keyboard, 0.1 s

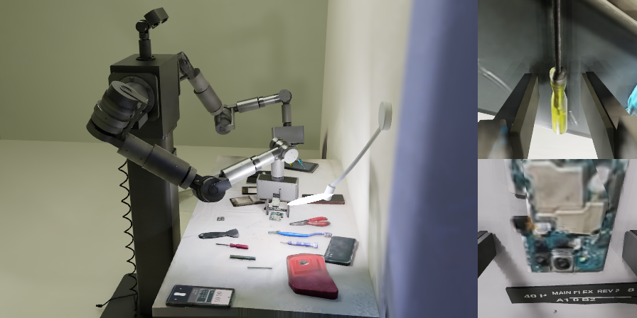R 150 855 1740, 5 98 19, -97 0 26, 72. L 245 839 2303, 5 93 -37, 99 0 12, 23. Camera 869, 0 34 94, 100 0 0

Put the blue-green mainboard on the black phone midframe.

R> x36 L> x1
